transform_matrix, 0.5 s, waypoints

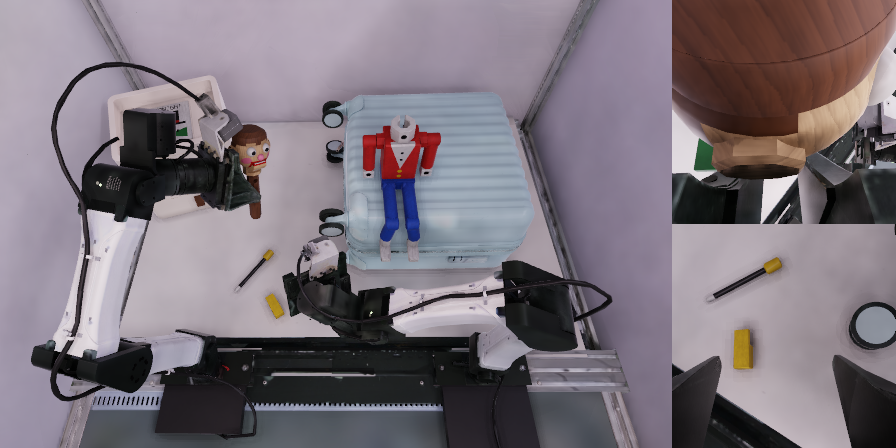R 152 74 158, 76 51 -41, 48 -86 -17, 84. L 237 158 375, 47 -70 -53, -70 -66 26, 20. Camera -198 -24 971, 52 4 -85, 1 -100 -4
right matrix: 0.441 0.484 0.756 0.152 0.074 -0.859 0.506 0.074 0.895 -0.167 -0.414 0.158; gripper: 0.084
left matrix: 0.534 -0.705 0.467 0.237 -0.257 -0.662 -0.704 0.158 0.805 0.256 -0.535 0.375; gripper: 0.020

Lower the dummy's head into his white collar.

right matrix: 0.484 0.656 0.579 0.154 -0.096 -0.618 0.780 0.036 0.870 -0.433 -0.236 0.295; gripper: 0.085
left matrix: 0.432 -0.852 0.296 0.206 -0.343 -0.458 -0.820 0.120 0.834 0.253 -0.490 0.395; gripper: 0.000
